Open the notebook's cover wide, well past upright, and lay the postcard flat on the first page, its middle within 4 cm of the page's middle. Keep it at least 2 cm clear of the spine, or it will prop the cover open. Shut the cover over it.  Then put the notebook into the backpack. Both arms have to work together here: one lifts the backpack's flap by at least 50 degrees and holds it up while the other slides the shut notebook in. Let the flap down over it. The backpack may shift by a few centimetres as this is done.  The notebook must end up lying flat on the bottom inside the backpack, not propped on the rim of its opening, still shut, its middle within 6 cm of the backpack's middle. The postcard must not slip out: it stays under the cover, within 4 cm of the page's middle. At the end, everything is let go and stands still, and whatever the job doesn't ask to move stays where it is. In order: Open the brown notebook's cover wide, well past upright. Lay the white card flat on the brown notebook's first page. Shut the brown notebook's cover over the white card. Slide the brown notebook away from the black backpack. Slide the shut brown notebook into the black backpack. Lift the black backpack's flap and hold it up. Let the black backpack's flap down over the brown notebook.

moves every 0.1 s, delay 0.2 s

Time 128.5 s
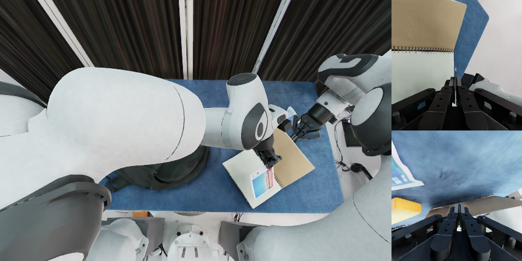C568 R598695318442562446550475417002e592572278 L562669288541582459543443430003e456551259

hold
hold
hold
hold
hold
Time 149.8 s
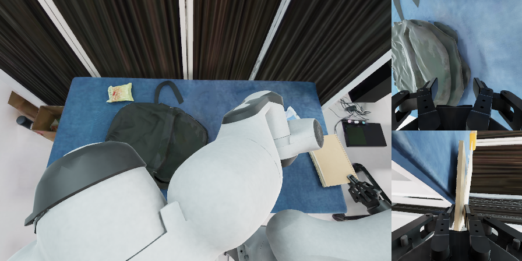C568 R654705285452518586492402516015e631589250 L525682309443581516577559476054e484558243

R489475500 L487501500502496503500
R483472499500499500487
R481470500500499500488 L502499500
R481469501499500499488
R480474500498500499490
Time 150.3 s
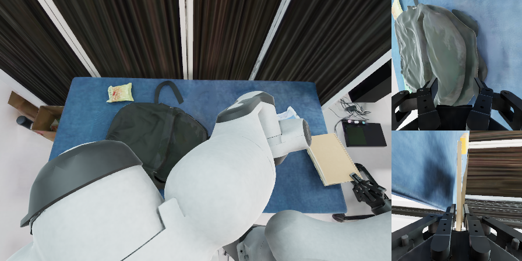C568 R649694284452518586491402516012e625579249 L517683308437576513575565486054e483558243

R478476500
R487483501499500500490
R491487500
R491488500499499500490
R489485500
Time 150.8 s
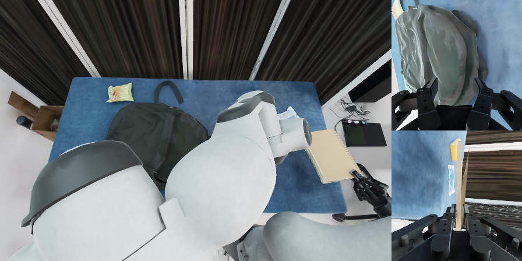C568 R641683285453522585490402519012e615566246 L517683308437576513575565486054e483558243

R492487500499500499490
R493490500
R493491500
R494491501
R495491500
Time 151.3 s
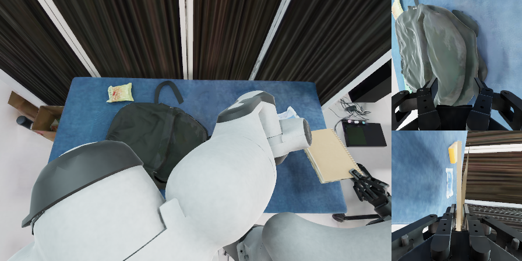C568 R638679285453524585488403521012e609561244 L517683308437576513575565486054e484558243

R494491500500500500490
R495493501
R497495501
R499497501
R500497500
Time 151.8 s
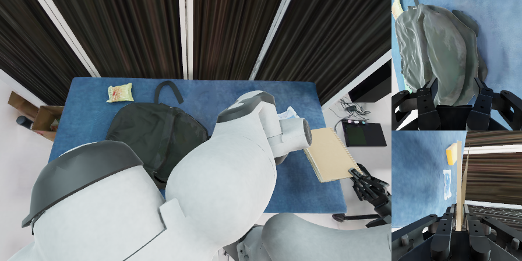C568 R636676285453525585488403522012e606558242 L517683308437576513575565486054e484558243

R500497500
R500497500
R500498500
hold
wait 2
L497510500500500502500
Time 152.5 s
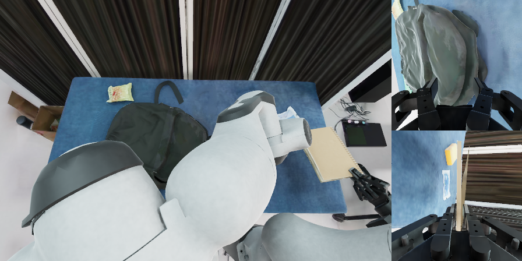C568 R635676285453524585488403521012e606558242 L517683308437576513575565486054e484558243

L494521501501500504500
L492529502501500506500
L494528502501500506500
L492516502
L490508502
L488501502
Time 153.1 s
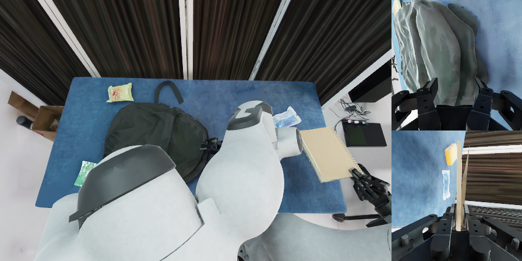C568 R635676285453524585488403521012e606558242 L514693309431571513569571487054e491565244

L487500503
L488500502
L488499502
L489495502
L489492503
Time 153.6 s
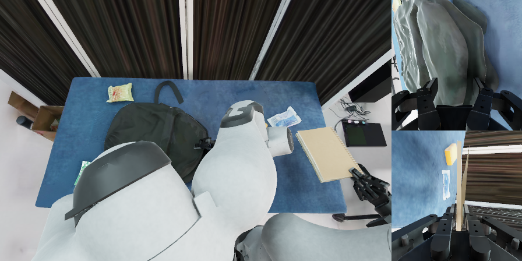C568 R635676285453524585488403521012e606558242 L508695310430570513569571487054e490564245

R486497507499494500490 L491486502
R473494514498489499490 L491482501500500499500
R467493519498488499490 L491480501
R469493517497489499490 L490481502500500497500
R469494513498489500490 L488483502500500496500
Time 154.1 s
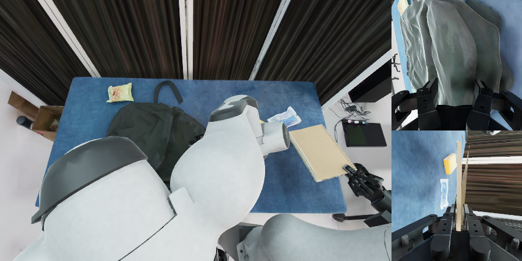C568 R628674288444525579486403521012e603557243 L503689311431571513570571487054e484559245

R470494515498489499490 L487484502499501495500
R469494517498489499490 L487485502499501495500
R469494515497488499490 L487486502500500494500
R470493515498489499490 L486486502499500493500
R471495516498489499490 L485486503499501492500
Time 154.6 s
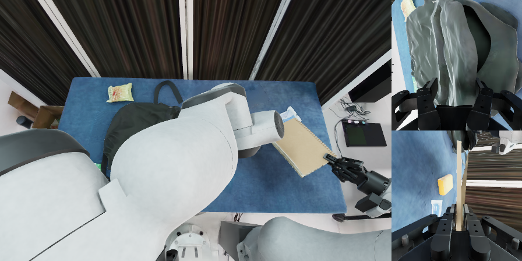C568 R614672296430528566481404520012e596553243 L498680312435575512574566486054e473552245

R469496515498489499490 L485486503499501492500
R470496515497488499490 L486487502500501493500
R471496516497489499490 L485487502499500493500
R471496516498489499490 L485487503499500492500
R471497516498489499490 L484488503499501491500
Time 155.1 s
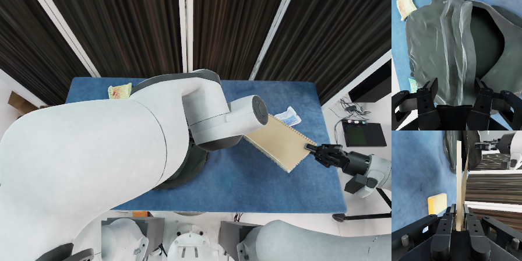C568 R596669305416531545475405519012e589551245 L491672313446584510582555485054e453546244

R470497516498488499490 L484489503499501491500
R471497517498488499490 L483490502499501491500
R472498515498489499490 L483491503499500492500
R472500516498489499490 L482491503499500492500
R471501516498488499490 L482492503499501491500
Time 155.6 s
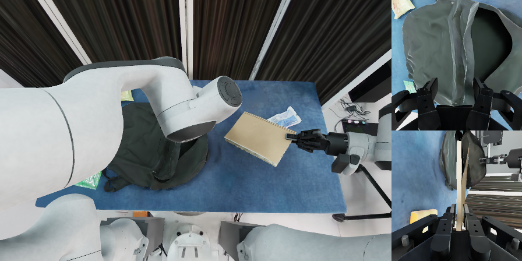C568 R580667313409533525470406515012e584551249 L483666315460591507590541484054e434544241

R472501517498489499490 L483492503500501491500
R472500517498489499490 L481494503499500491500
R473500516498489499490 L482495503499500491500
R474500515498489499490 L483496504499501491500
R483500510499493500490 L489498501500501494500
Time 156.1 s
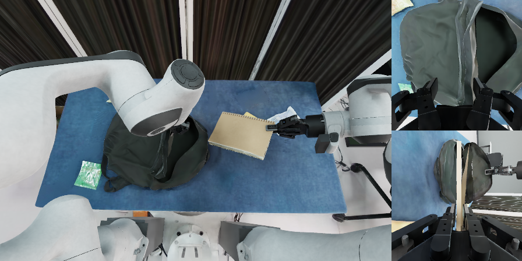C568 R566667320406534506466407512012e581552256 L475663316473596504595528483054e418546237

R489499507499495500490 L492500501500500495500
R490499506499496500490 L495501501500500495500
R486499509499495499490 L493500501500500494500
R487500508499496499490 L493499501500500495500
R493500506500497500490 L496500500500500497500
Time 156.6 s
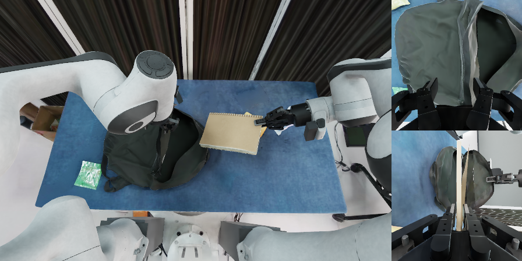C568 R555667325407535491464407509012e579555261 L469662317485599502597515482054e409549232

R496500504500497500490 L497500501500500498500
R494500504 L497500500500501497500
R493500505499498499490 L497499500500501497500
R493500505499498500490 L497500500500500497500
R495500505500498500490 L498500501
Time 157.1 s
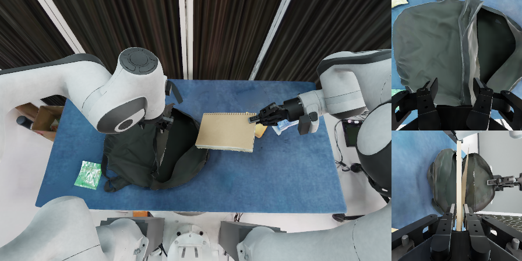C568 R551667327408535485464407507012e578556264 L467662318490599501598510482054e406550231

R498500502
hold
hold
hold
hold
hold
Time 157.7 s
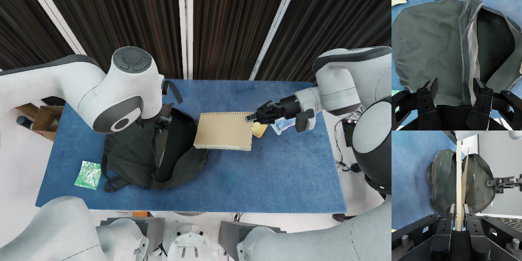C568 R549668328408535482463407507012e578557266 L466662318492600501598508482054e404551230

hold
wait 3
R487506495
R474512489
R466515485
R468515487
